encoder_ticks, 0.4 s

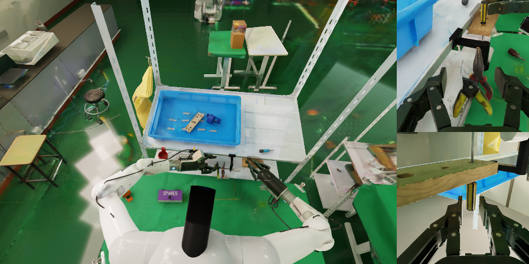R joints 77 -29 -114 33 54 -90 130, 518 -291 300, 76 65 0, -65 76 -3, 23. L joints -100 52 81 -74 36 35 -7, 511 -108 276, 30 -90 -31, -95 -30 -5, 65. Camera -117 1 1281, 65 1 -76, 4 -100 3
2921,1714,755,2424,2663,1028,3530,23,913,2644,2970,1210,2453,2447,1971,65

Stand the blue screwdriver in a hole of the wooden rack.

3014,1833,731,2525,2573,1050,3477,33,913,2644,2970,1210,2453,2447,1971,66
